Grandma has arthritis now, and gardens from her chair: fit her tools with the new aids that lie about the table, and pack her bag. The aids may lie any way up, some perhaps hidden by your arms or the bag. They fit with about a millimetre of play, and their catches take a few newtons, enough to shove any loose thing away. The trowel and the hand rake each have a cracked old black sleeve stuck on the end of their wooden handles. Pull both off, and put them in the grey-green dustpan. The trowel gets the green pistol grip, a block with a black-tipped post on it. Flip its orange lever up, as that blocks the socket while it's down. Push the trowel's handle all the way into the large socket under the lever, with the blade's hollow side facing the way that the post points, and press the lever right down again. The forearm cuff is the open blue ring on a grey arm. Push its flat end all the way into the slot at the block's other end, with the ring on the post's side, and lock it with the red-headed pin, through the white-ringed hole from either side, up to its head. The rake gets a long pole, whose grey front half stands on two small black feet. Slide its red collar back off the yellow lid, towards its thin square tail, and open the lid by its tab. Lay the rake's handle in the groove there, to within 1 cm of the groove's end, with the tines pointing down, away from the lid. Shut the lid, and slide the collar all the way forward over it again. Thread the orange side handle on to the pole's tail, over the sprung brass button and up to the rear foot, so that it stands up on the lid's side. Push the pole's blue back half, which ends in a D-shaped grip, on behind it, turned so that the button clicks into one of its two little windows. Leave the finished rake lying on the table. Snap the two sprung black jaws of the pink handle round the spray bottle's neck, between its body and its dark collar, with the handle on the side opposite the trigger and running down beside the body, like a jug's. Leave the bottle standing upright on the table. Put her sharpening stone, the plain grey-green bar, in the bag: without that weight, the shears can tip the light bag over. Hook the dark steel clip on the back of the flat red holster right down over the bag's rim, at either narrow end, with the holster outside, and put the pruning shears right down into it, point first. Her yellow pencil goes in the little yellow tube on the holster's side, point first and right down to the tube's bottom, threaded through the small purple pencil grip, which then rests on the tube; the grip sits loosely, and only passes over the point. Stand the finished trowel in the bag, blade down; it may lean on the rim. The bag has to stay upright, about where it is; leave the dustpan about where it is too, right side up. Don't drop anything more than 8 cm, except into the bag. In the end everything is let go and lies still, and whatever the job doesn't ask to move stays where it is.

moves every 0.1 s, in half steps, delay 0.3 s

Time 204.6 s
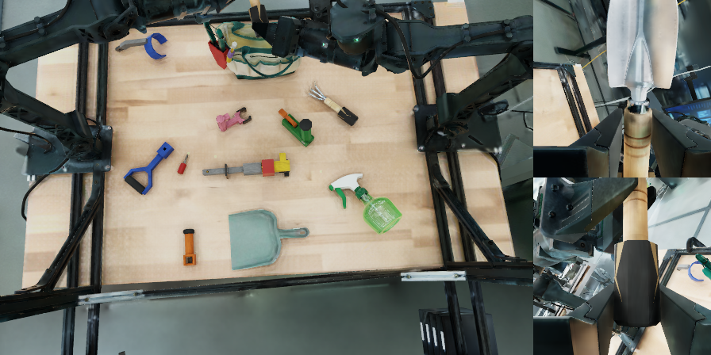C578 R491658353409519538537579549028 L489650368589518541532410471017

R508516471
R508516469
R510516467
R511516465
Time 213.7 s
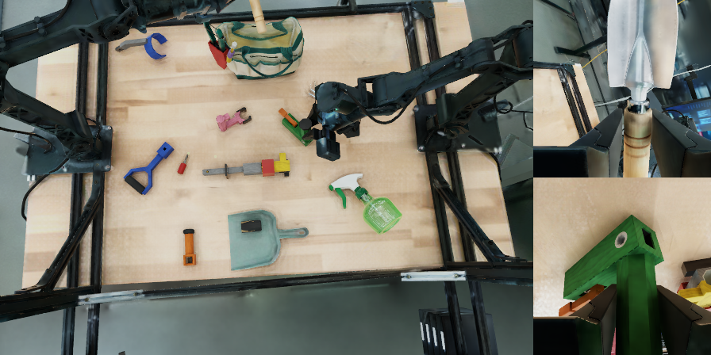C578 R520742328439579492497488401025 L489650368589518542532410471017

R500454500
R500426500
R502414500
R500444500
R500482500
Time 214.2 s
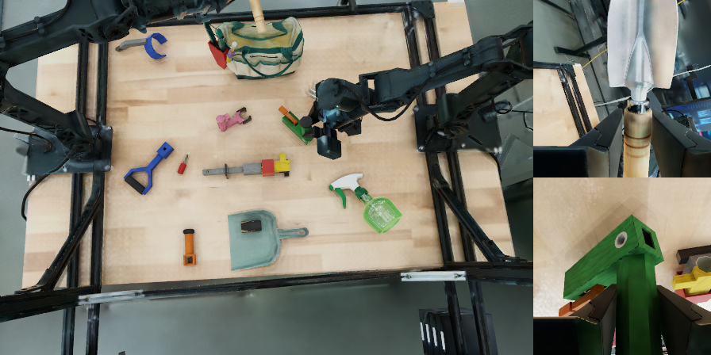C578 R520736328439579492497488401025 L489650368589518542532410471017

hold
hold
hold
hold
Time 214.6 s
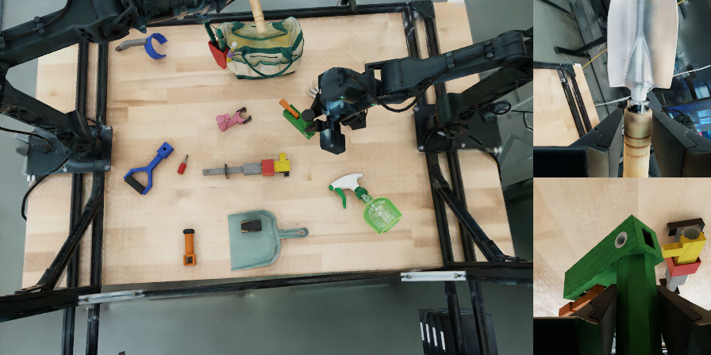C578 R520726328439579492497488401025 L489650368589518542532410471017

hold
L482514477490504505490
L463526455479506509490
L449554430465510516490
L446572418457514519490
L456592417450514522490
L467602423448512524490
L485614433450508528490
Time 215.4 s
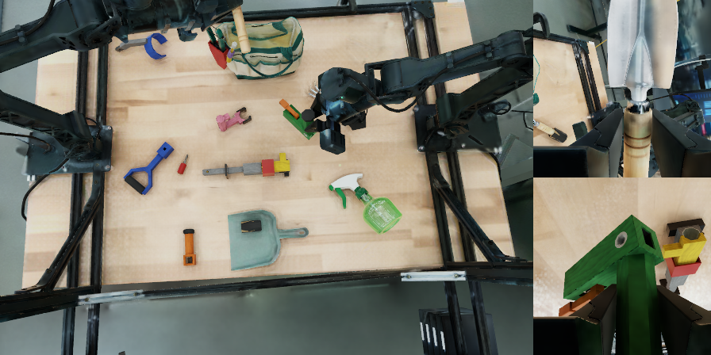C578 R521727328439579492497488401025 L480659356589534531539409488017

L494618437452506531490
R526492502 L506618442454504531490
R554484504 L514620447456502531490
R569474485503506488490 L522622449458500531490
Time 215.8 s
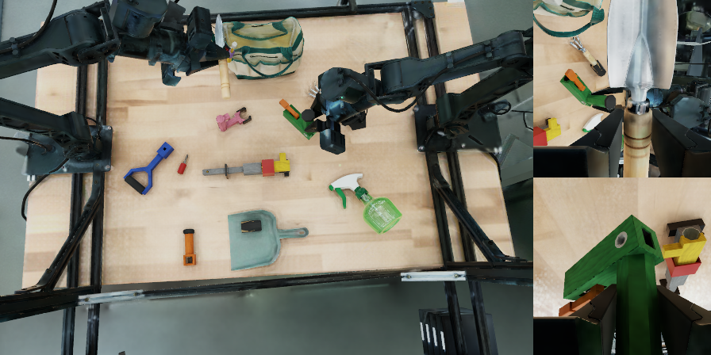C578 R521727328439579492497488401025 L476677344583554513553416512017

R571466467504510476490 L524620452460498533490
R532460424519522461490 L545610461468496528490
R492462393532528452490 L566602471476496522490
R477458376550526470490 L591580487487498511490
